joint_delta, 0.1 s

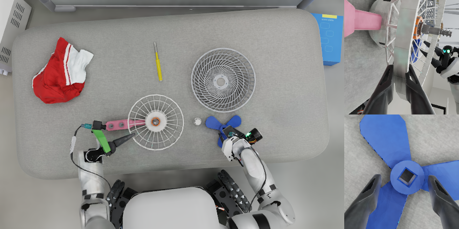R joints 3 -39 17 -4 27 11 29, 236 -206 27, 58 28 -77, 50 -87 6, 41. L joints -15 18 -4 22 -88 -13 65, 261 115 64, 35 -87 -36, 5 -36 93, 11. Camera 259 -16 1167, 5 -1 -100, -12 -99 1

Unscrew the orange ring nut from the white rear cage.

R515491487381515447600501 L500500500500500500500491
